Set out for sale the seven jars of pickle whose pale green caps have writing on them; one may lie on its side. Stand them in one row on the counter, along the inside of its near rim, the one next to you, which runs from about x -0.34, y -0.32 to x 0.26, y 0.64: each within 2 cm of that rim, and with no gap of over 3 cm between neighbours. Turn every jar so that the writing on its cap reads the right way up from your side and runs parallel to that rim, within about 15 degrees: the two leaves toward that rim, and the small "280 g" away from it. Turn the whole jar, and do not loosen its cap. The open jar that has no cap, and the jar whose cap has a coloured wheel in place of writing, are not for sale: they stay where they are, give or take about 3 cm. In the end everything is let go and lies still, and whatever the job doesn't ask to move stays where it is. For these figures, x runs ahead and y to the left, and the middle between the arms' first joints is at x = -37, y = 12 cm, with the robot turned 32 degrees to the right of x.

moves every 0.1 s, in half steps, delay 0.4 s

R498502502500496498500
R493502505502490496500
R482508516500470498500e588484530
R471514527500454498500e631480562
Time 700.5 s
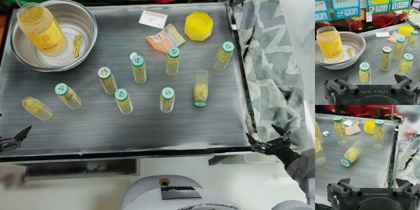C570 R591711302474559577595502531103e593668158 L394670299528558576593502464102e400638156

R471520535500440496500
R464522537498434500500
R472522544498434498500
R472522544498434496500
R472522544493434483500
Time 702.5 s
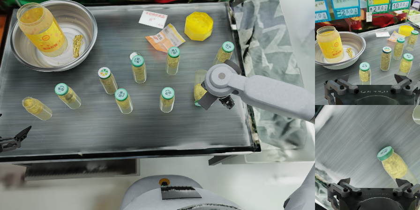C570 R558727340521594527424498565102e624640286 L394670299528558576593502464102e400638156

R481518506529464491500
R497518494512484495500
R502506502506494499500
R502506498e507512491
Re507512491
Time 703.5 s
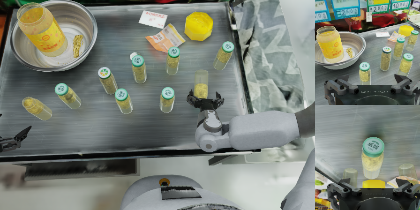C570 R547730349507559580400499509102e619644290 L394670299528558576593502464102e400638156

R500538520500500500480
R499562532500498500484e493548485
R507578537500500498488e492560479
R511582535
R506556527
R503530516
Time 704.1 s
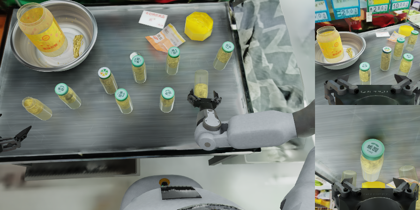C570 R546735351506559580400499508088e618646290 L394670299528558576593502464102e400638156

R499512508500500500460e503518486
R498504502500500502460e505514486
R500502498500500502460
R500502498498500500460
R500502498498500500460
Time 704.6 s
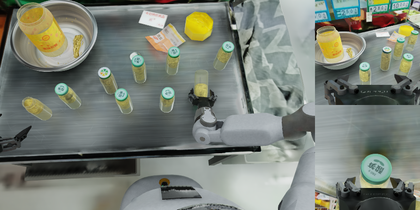C570 R547748358507559580400500509075e616655288 L394670299528558576593502464102e400638156

R500502498500500500460
R500486498
R500470498
R498452504
R495440510e519486490
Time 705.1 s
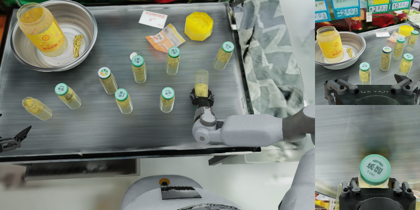C570 R547749358507559580400500509062e617656286 L394670299528558576593502464102e400638156

R495458510e513496489
R497482508
R498496504
R497494506
R497492506
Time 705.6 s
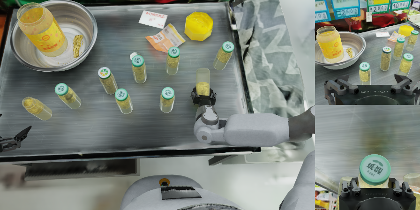C570 R548742357507560580400500509062e619654285 L394670299528558576593502464102e400638156

R497492506
R498494504
R498494504
R500496502
hold
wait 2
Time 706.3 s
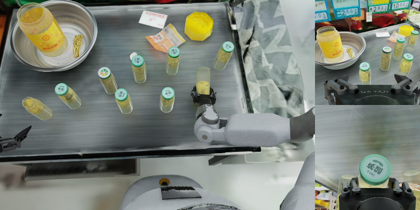C570 R547741358507559580400500509062e620654285 L394670299528558576593502464102e400638156

R500488500
R500476500
R499472490488506501490
R500472478476510504490
R495470465461516508490
R498474452451524512490
R493472449446526515490
R493472449444526517490
R498472454446528519490
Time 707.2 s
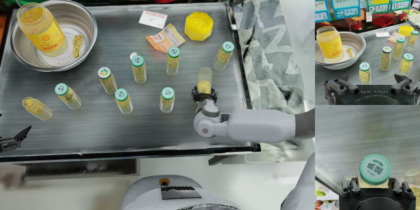C570 R548736353511571570401500515062e621650285 L394670299528558576593502464102e400638156

R500476454448530523490e510462505
R505480450447530525490e518460498
R508478455449528525490
R507482450449530529490
R505484448451530534490
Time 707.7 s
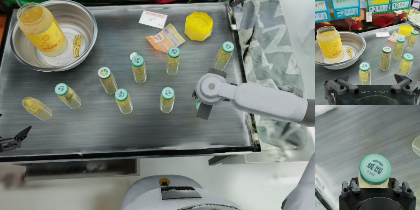C570 R547731336508597521408500538062e622644287 L394670299528558576593502464102e400638156

R507488444451530536490e533488467
R507488444453530536490e533486467
R511496463467522527490
R507506472476516522490
R500530480485510513490
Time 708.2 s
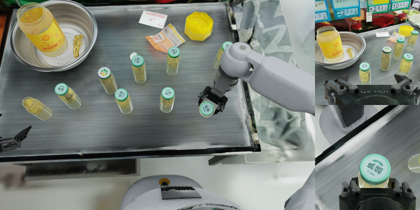C570 R546726321479595475420499560062e628641283 L394670299528558576593502464102e400638156

R501550492494506503490e495500508
R499540494e493488513
R499522494
R498508500500500500528
R496506498500498502528
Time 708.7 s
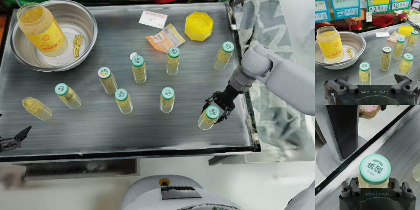C570 R547728314457581460431499572062e632640277 L394670299528558576593502464102e400638156

R496504498500500502525
R496504498498500500509e497488508
R498504496e497488508
R498504496
R498504496
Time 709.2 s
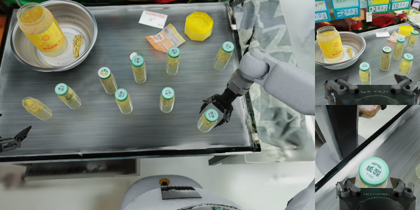C570 R547732314457581459430499572084e631639279 L394670299528558576593502464102e400638156

R500504496
hold
hold
hold
hold
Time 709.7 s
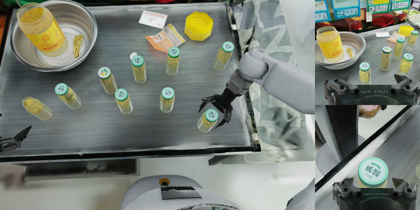C570 R547732313457581459430500572089e631638280 L394670299528558576593502464102e400638156

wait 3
R502490502
R504480504
R515442513502500498500
R522410520504502496500
R520398524520502484500e524430484
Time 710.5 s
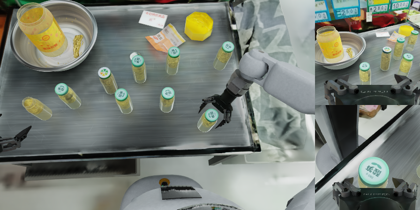C570 R547732313457580458430500572089e631637280 L394670299528558576593502464102e400638156

R517404516529502473500e522422484
R500432498535500465500
R493466487540500457500
R484486474538498461500
R480490474533496465500
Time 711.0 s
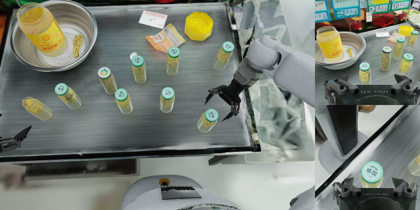C570 R551715317464587466432501573089e634628278 L394670299528558576593502464102e400638156

R488496479520496478500e473454530
R490496483509496489500e480454520
R504498498505500494500
R500500498500498498505
hold
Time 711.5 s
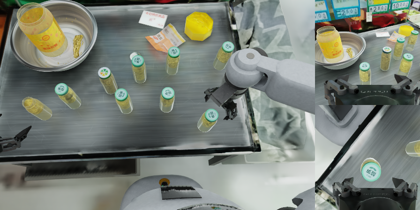C570 R550708316495600497434499575089e633617280 L394670299528558576593502464102e400638156

hold
hold
hold
hold
R500508500500500500496
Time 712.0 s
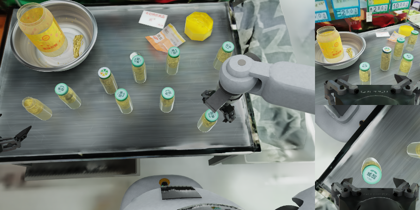C570 R549708315499600500433500574093e630612283 L394670299528558576593502464102e400638156

R500518500
R500554500500500500487
R500584498500500500489e488520517
R503598492498500500492e484528519
R505596494
R503568494
R501538494
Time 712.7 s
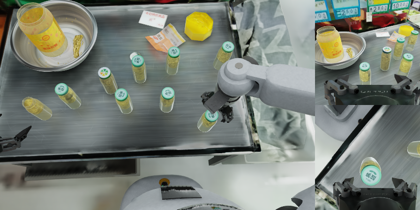C570 R549714316499600501433499574085e630614284 L394670299528558576593502464102e400638156

R498514500500500500460
R500506500500500500460
R500502500500500500460
R500504500500500500460
R500504500500500500460
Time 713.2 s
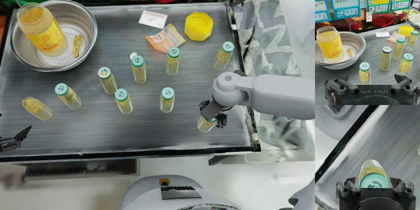C570 R550730315499600500433499574075e627620287 L394670299528558576593502464102e400638156

R500502500500500500460
R500486500
R500472500
R498454502
R495446506
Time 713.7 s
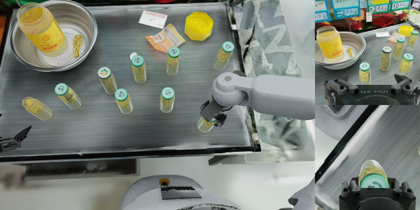C570 R550731315499600500433499574062e627620287 L394670299528558576593502464102e400638156

R496464504
R498484504
R500494502
R500494502
R498494502
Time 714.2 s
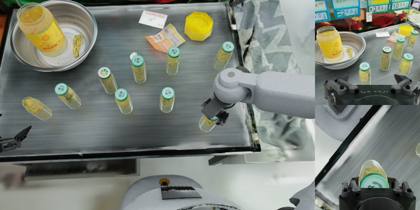C570 R550724315500600500433500574062e628617286 L394670299528558576593502464102e400638156

R498494502
R498496502
hold
hold
hold
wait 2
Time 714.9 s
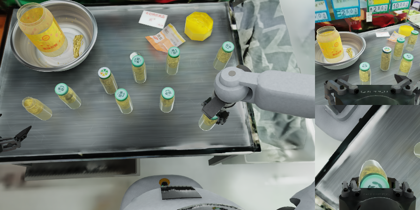C570 R550722315499600500433499574062e628616285 L394670299528558576593502464102e400638156

R500500498500494500490
R498500496500488500490
R495500486500464500490
R490500475498440500490
R487500467498424500490
R487502465500416498490
R485502463500414500490
R482502460500414500490
R483502462500416500490
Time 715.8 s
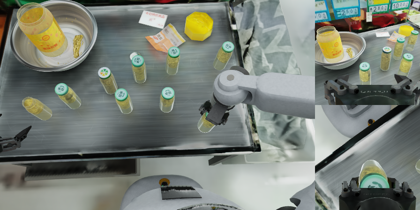C570 R548722312499600499412499548062e628615286 L394670299528558576593502464102e400638156

R484502460498418500490
R489506471498438500490e495512506
R490510477498454500490e497514506
R493530483498476500490
R497548490498492500490
